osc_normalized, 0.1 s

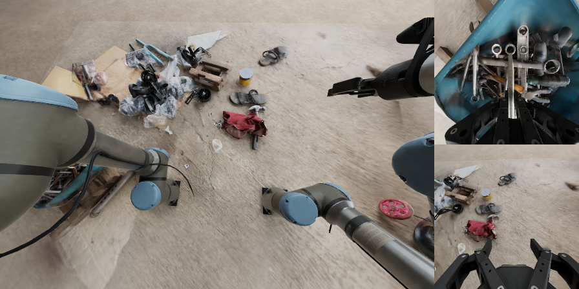R 370 -369 432, 49 0 -87, 0 -100 0, 87. L 78 793 193, 0 0 -100, 98 18 0, 14. Camera 74 -1 760, 30 5 -95, 7 -100 -3

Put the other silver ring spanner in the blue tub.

[0.000, 0.000, 0.000, 0.000, 0.000, 0.000, -0.99, 0.000, -0.002, -0.008, 0.000, 0.000, 0.000, 0.93]
